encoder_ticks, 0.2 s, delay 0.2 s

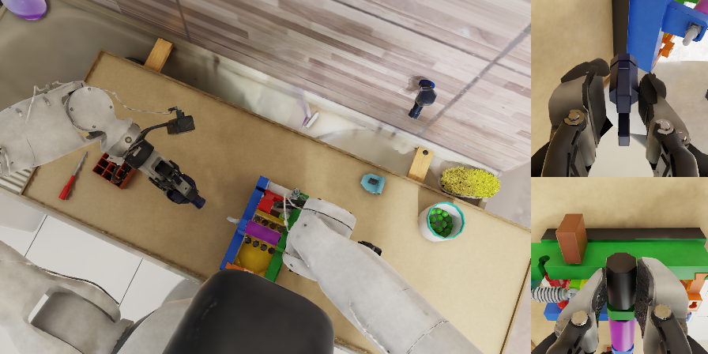R joints -107 79 141 -116 -136 22 -57, 268 -40 134, 0 1 -100, -100 -1 0, 21. L joints 109 33 -90 -110 -81 -23 -65, 282 210 111, -19 -84 -52, 3 -53 85, 21. Camera 189 1 1060, 19 8 -98, 40 -91 0
829,2945,3650,731,499,2298,1399,21,3291,2418,1029,800,1121,1786,1303,21

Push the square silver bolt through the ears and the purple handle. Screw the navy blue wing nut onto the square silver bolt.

829,2945,3650,731,499,2298,1399,16,3287,2332,1066,751,1018,1793,1302,0
